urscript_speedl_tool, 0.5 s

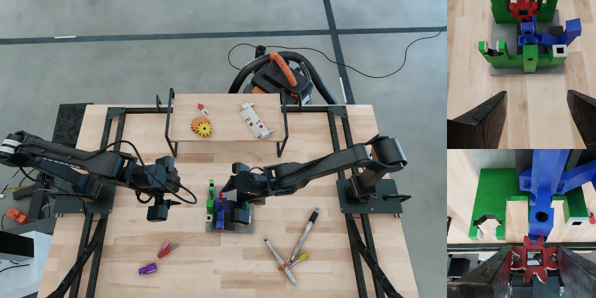R -19 896 255, -71 70 3, -5 -1 -100, 36. L -156 852 251, 57 82 -2, -5 1 -100, 49. Camera 1042, -2 90 43, 100 2 0

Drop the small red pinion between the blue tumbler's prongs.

speedl(in_tool([0.012, 0.003, 0.012, 0.00, 0.00, 0.00]), a=5) # right
rq_move(178) # right
speedl(in_tool([0.000, 0.000, 0.000, 0.00, 0.00, 0.00]), a=5) # left
rq_move(95) # left
